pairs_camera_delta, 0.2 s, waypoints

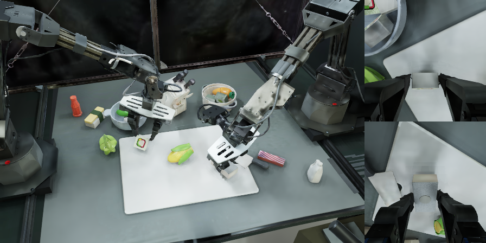R 115 116 878, -18 57 80, -78 42 -47, 35. L -114 42 953, -16 70 70, 95 30 -7, 37. Camera 708, 0 -75 -66

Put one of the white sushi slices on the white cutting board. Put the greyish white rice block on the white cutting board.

R: position x=-3 y=+12 z=-5 rotation rx=-0.4 ry=-0.6 rz=+0.1 grip=-11 | L: position x=-1 y=+1 z=+1 rotation rx=-0.1 ry=-0.3 rz=+0.2 grip=-12
